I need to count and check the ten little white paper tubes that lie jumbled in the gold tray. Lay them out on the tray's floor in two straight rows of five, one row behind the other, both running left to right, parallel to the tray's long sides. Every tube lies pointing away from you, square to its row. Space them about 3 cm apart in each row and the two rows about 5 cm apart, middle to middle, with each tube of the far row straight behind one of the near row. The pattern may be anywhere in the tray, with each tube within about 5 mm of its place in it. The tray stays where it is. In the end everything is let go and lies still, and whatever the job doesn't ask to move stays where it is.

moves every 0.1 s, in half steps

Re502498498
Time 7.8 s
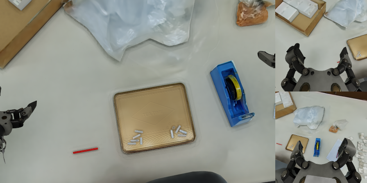C576 R587708334467557575591499541121e642725239 L417740307510558581599500488121e412749193

R500502500e508488493
R502506498500500498500e515476483
R502512498498500494500e521462477
R498516496496498492500e526448474
R494520496496498492500e526434470
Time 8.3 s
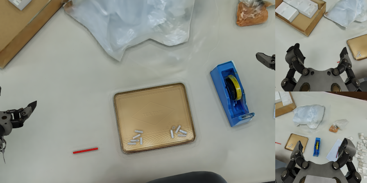C576 R586710334467558574591497542121e646716234 L417740307510558581599500488121e412749193

R490522495497498490500e526418470
R482530495493496488500e519404477
R470536496491494487500e511392487
R462542496491492487500e500384496
R448556493489490485500e485380511
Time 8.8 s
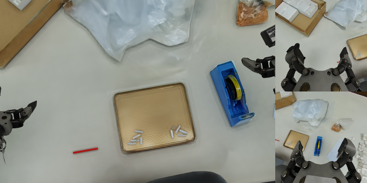C576 R578717333467564570588494547121e648691231 L417740307510558581599500488121e412749193

R440564492489490485500e472378524
R429574488487490487500e455380541
R421588481485488487500e438388556
R418598473483486485500e424402569
R414608465483486487500e411418581
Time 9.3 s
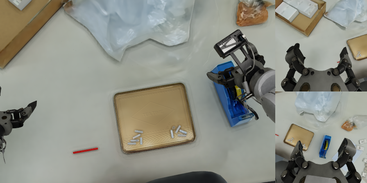C576 R558736329466574559583493556121e635665243 L417740307510558581599500488121e412749193

R413614457483486489500e401434586
R415622445481488487500e392454590
R420622435483488489500e388472587
R424618425485486491500e389490579
R435612422485486491500e393502572
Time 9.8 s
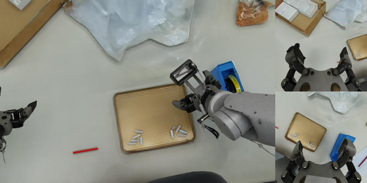C576 R537764316466583545577496564121e609656263 L417740307510558581599500488121e412749193

R441602420485488491500e400514562
R451590423487488491500e409520552
R460576427488490493500e421522539
R470560438492492496500e436520530
R479544453494492498500e453518519
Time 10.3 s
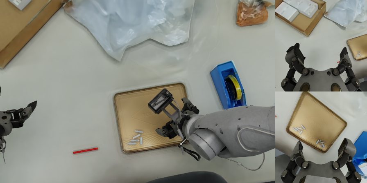C576 R526783299467588535572499570121e590660274 L417740307510558581599500488121e412749193

R488526469496496498500e473510510
R497510488e490504505
R498502496
hold
hold
hold
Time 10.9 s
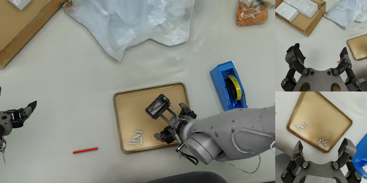C576 R525785297468588534571499570121e588662275 L417740307510558581599500488121e412749193

R504506496507500508460
R508512495517500517460
R523522487517500519460
R523524485515500517460
R523522487511502513460
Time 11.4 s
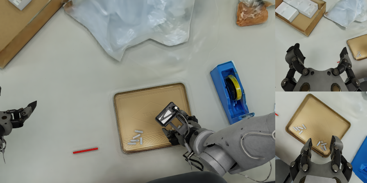C576 R528787296455576546571499571054e592669279 L417740307510558581599500488121e412749193

R517518489513502515460
R514514493515502517471
R513516489507502510485
R510516493502502504495
R504512498
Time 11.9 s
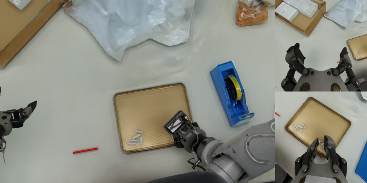C576 R530790295448567553571500570017e596679281 L417740307510558581599500488121e412749193

R504514502
R502512504
R502506502
hold
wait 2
R500514502
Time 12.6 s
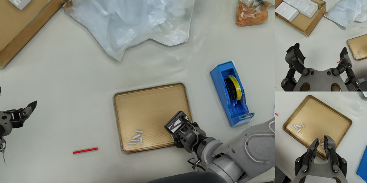C576 R530792295448567553571500570017e596681282 L417740307510558581599500488121e412749193

R502530502
R502530502
R500522500
R500514500
R500508500
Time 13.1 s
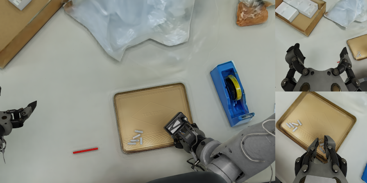C576 R530797295448567553571500570017e595686284 L417740307510558581599500488121e412749193

R500504502500498498489
R500500500500498498489
R500500502500500500495
hold
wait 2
R500490500500500500505
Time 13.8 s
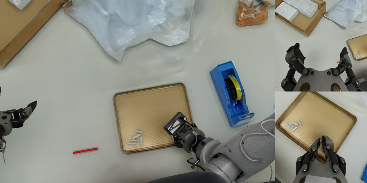C576 R530798295448567553571499571006e594685283 L417740307510558581599500488121e412749193

R500482500
R500474500488506493500
R502472500477512489500
R492472504488506495500
R494484506
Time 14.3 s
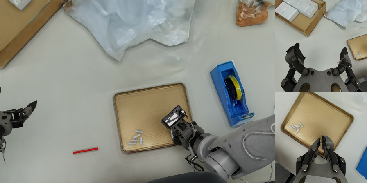C576 R530793295454575548574503567006e595676281 L417740307510558581599500488121e412749193

hold
hold
hold
R500504500488506493500
R502506504479510489500
R493498518477512489500
